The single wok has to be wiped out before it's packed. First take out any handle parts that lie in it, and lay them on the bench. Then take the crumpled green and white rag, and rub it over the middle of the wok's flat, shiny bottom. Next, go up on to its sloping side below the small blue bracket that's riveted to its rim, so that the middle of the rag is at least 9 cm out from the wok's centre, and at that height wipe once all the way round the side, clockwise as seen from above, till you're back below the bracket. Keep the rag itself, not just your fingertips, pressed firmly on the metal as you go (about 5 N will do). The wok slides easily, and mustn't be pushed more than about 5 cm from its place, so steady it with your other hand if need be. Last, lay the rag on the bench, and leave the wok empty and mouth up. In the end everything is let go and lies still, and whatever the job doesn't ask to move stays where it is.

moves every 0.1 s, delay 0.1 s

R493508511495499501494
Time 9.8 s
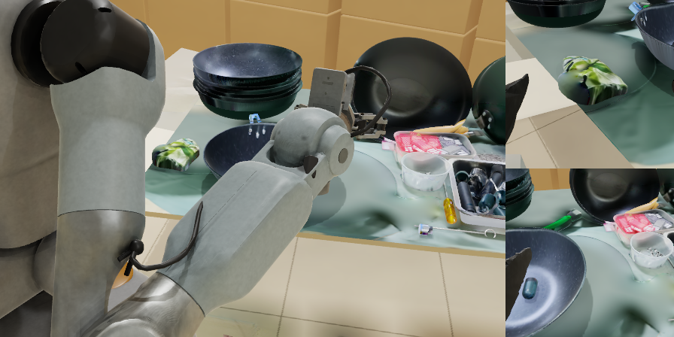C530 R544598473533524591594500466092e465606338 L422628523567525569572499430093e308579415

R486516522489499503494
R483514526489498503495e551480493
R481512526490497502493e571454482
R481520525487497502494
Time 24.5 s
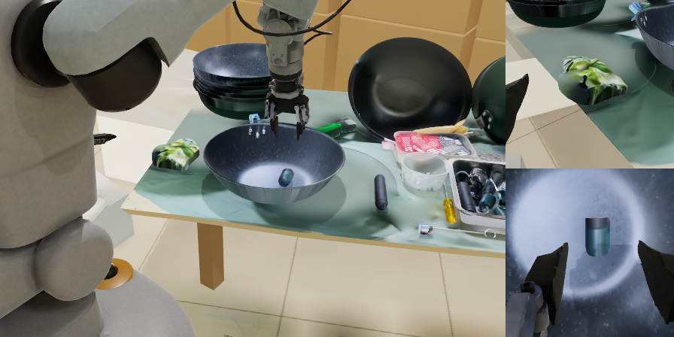C530 R522640524509597524595498470047e523504443 L422628523567525569572499430093e308579415

R498501499
R498501499
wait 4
R500515500500501500500
R500530500
R500530498e512526505
R502527499e514527501
R501525502
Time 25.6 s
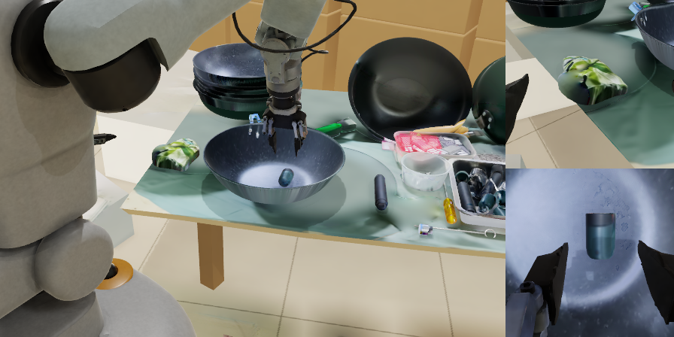C530 R522650524510597524595498470047e525511446 L422628523567525569572499430093e308579415

R500523502
R501518502
R502515502e506516500
R502512501e507515498
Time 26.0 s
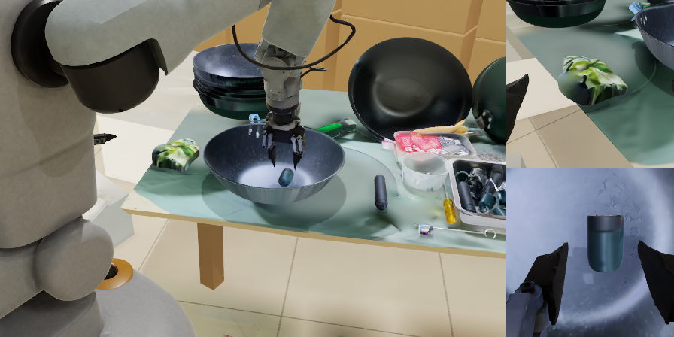C530 R521659524509597524595498470047e527518448 L422628523567525569572499430093e308579415

R501509501
R501505501
R502505502
R502506502
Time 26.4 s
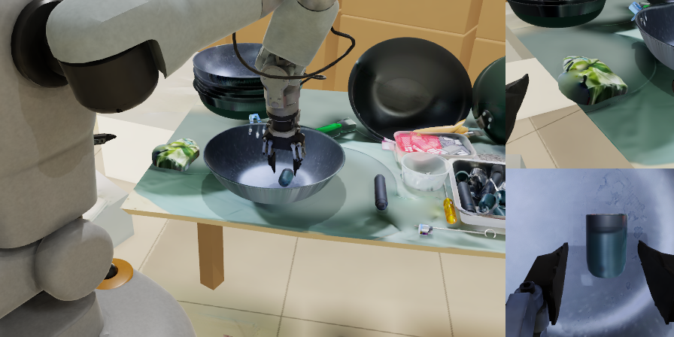C530 R522662524509597524595498470047e529522448 L422628523567525569572499430093e308579415

R501507502
R501507501
R501505501
R502502501501501500462e503505497
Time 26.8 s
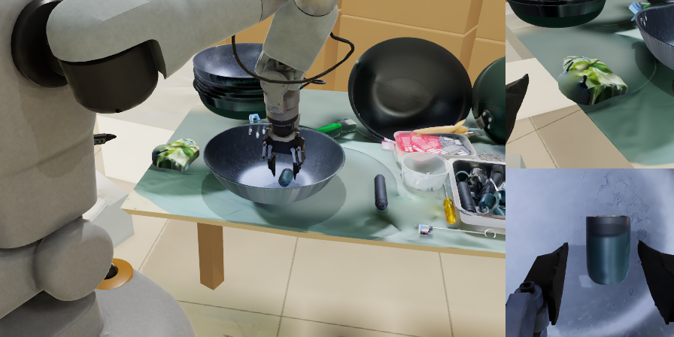C530 R521665524509597524595498470047e529524448 L422628523567525569572499430093e308579415

R502500502501501500462e503503497
R501499501500500500471
R501499501500500500480
R501499501500500500480
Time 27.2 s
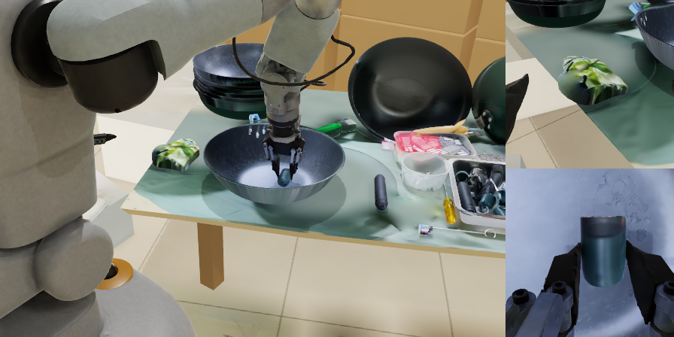C530 R522665524509597524595499469029e529525448 L422628523567525569572499430093e308579415

R501500501500500500480
hold
hold
hold
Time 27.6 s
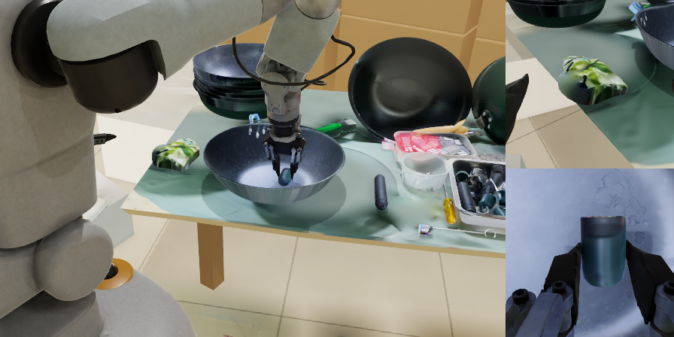C530 R522665524509597524595499469029e529524448 L422628523567525569572499430093e308579416

hold
R500485500 L502500502499505503500
R500470500 L504500503498509507500
R501462502 L504497506500510508500
R502463500 L506496506500511507500
R503464497e505482480 L506498506499512508500
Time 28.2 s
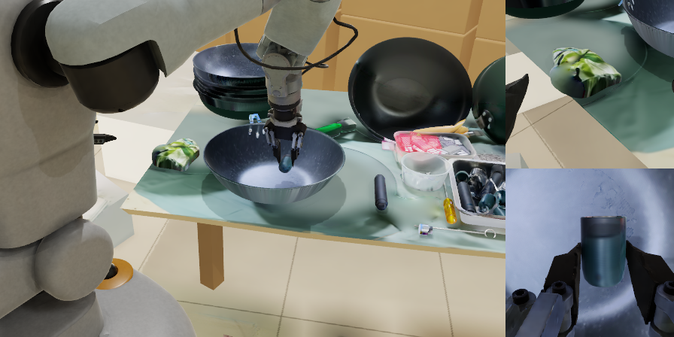C530 R522654524509597524595499469029e529518444 L423629523573534560563503422093e303579423

R504468498e504485482 L505497505499510507500
R509473492 L505496506499511507495
R516475485 L506498506499513509495
R516482486 L504497506500509507500
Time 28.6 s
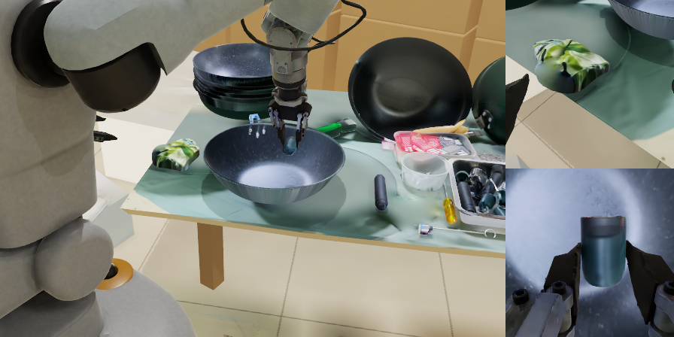C530 R525642521509597524595499469029e531512437 L425629525577544546548507413092e297579437

R518490484 L504497505500508506500
R523495479 L505499504499511507500
R527496477e502489479 L504497507499511507500
R525497477e500487482 L503499507499510508495
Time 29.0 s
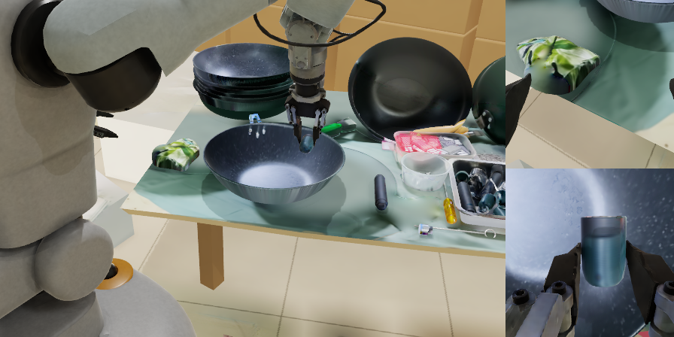C530 R534638514509597524595499469029e533509427 L426629526578553534534510406090e294579452

R527498476500501499490 L503500506499510508505
R527500475 L503499506499510507500
R526501476500502500490 L503500507499510507500e496481550
R527501476e499492485 L504500508499510508500e498476554
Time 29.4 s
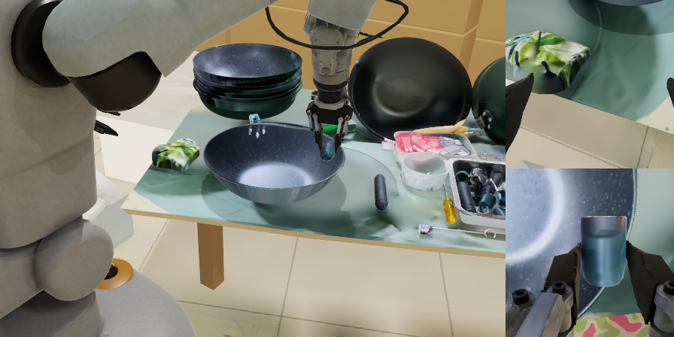C530 R544638505510597524595498469029e534506419 L428629527576562520518510402087e292577469

R526502476e496489490 L502501507499510509500
R529505477500502500490 L503500507499511508505
R528508477 L504501508499512509500
R522508482e498496497 L502502508499509508500e509465547
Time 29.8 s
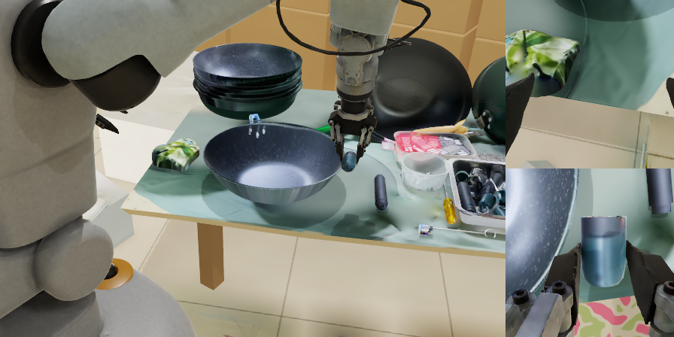C530 R554639495509597524594499467029e535505414 L429629529570571507501509400086e293566490

R515518488e497498509 L502501508499510508500e514456548
R514526490 L503502507498513510500
R509524490 L502501508499509507500
R503526495 L501501508499507506505
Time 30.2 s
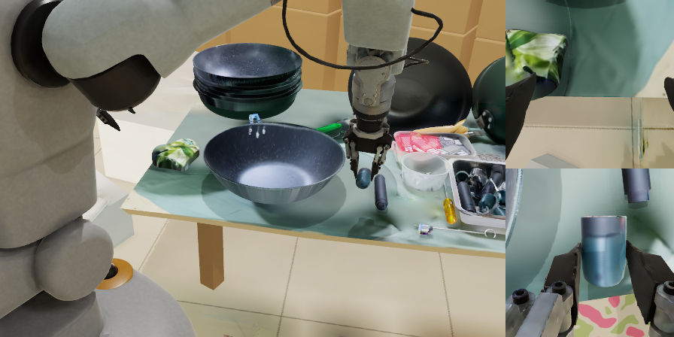C530 R560647490510597524594499467029e535506416 L430628531562579495484506402085e301549511

R502531501e502513520 L502502504498509507500
R500536499e502516522 L502501508500510508500
R501529498 L503503509500512509506
R501522498 L505502510502515510500
